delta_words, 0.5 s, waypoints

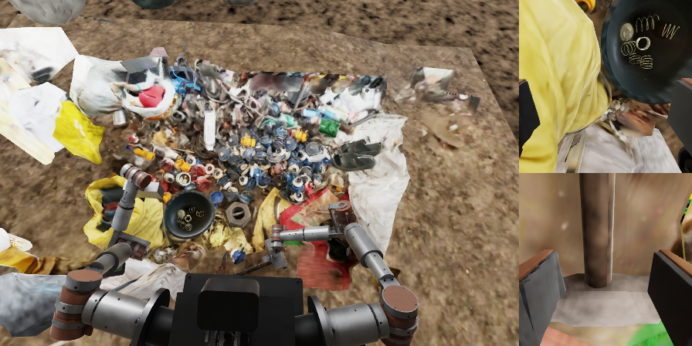R 102 1454 271, 0 100 0, -37 0 93, 49. L -476 1178 488, -1 100 3, 100 1 -4, 72. Camera 1522, 2 88 47, 100 -2 0

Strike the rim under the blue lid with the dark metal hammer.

R right 6 down 22 near 6 cw 1 close 1 L right 0 tipaway 0
